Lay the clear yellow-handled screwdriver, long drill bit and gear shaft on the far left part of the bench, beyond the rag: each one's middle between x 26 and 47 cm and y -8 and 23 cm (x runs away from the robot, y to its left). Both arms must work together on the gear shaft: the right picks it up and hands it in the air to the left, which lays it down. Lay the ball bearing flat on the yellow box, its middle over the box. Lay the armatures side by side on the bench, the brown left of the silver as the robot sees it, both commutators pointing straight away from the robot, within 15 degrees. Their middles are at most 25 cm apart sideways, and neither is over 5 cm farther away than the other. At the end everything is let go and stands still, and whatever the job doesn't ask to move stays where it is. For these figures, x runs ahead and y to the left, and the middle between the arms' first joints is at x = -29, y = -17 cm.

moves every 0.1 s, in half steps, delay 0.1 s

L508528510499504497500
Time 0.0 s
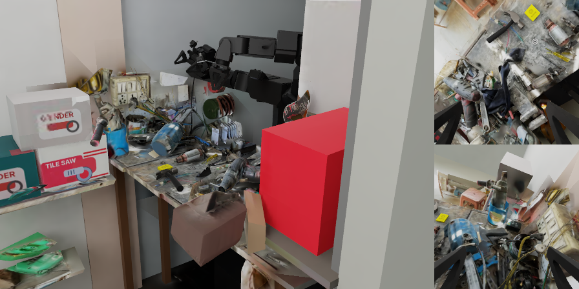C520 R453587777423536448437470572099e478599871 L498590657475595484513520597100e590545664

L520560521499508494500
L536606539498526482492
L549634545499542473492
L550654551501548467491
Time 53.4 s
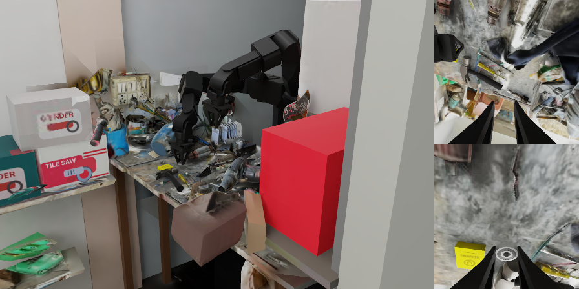C520 R453676675494599489578498438025e471597749 L497623640486598510580517442023e564544674

R421518507499512504490
R464522507e489534505
R478514504e488528507
R497506498496502495490
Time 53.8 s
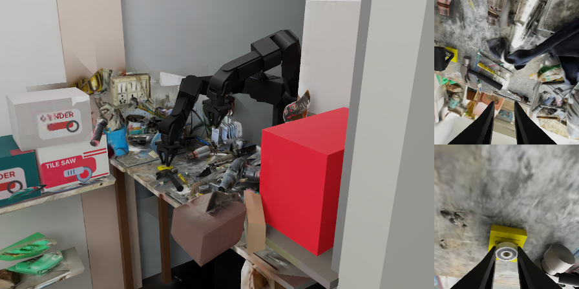C520 R444681676491599491576501435025e470601748 L497623640486598510580517442023e564544674

R489498502
R488498504
R488496504
R488496504
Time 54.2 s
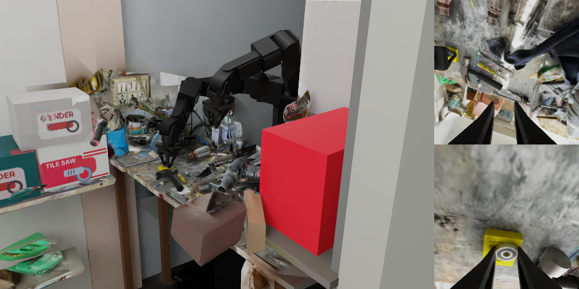C520 R444682676492599490576500435025e470603748 L497623640486598510580517442023e564544674

R488496504
R488496504
R489496505
R489496505
R492498504
R495498504
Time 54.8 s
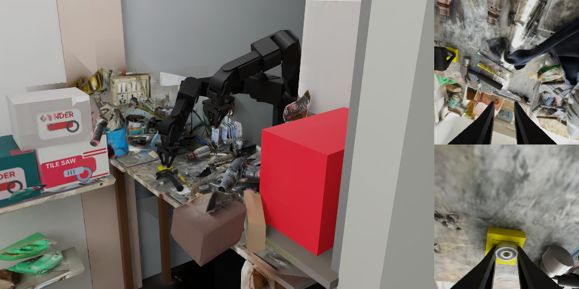C520 R443681676492599490575500434025e470603749 L497623640486598510580517442023e564544674

R497498501
hold
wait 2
R501498498500500500520
R501498498500500500520
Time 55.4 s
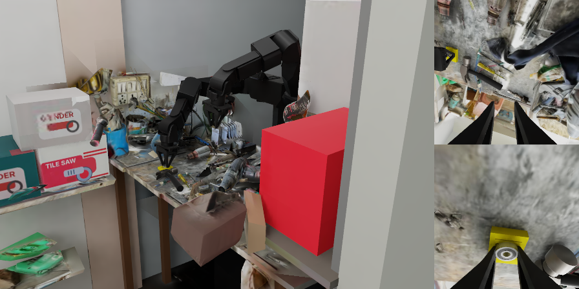C520 R443681677491599490575500434026e470603749 L497623640486598510580517442023e564544674

R501500498500500500518
hold
hold
hold
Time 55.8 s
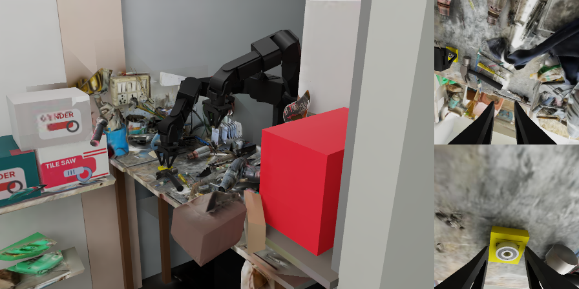C520 R442681677491599490575500434044e470602749 L497623640486598510580517442023e564544674

hold
R503478502
R505458503
R509422504
R504390505
R499384502
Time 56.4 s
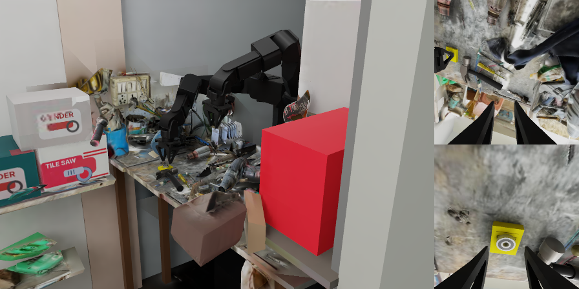C520 R444670678492599491575500434044e470596751 L497623640486598510580517442023e564544674

R500396500
R506424499
R503438499
R504466501
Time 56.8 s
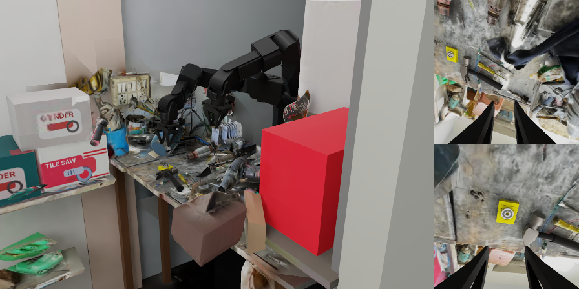C520 R443654678491599491575500434044e471587753 L497623640486598510580517442023e564544674

R503484499
R502496501
R503496502
R502496501
R502498501
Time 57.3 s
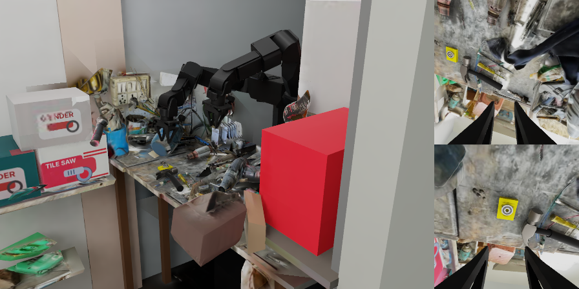C520 R444652678491599490575500434044e471585754 L497623640486598510580517442023e564544674

R502496501
hold
hold
hold
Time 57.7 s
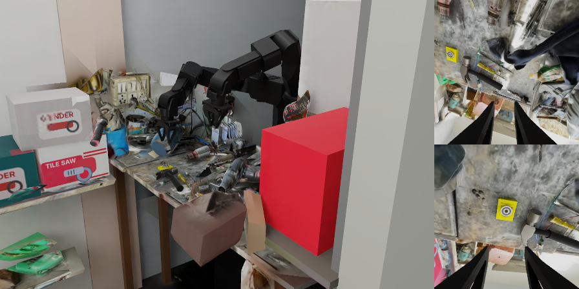C520 R444652678492599490575500434044e471585754 L497623640486598510580517442023e564544674

hold
hold
hold
hold
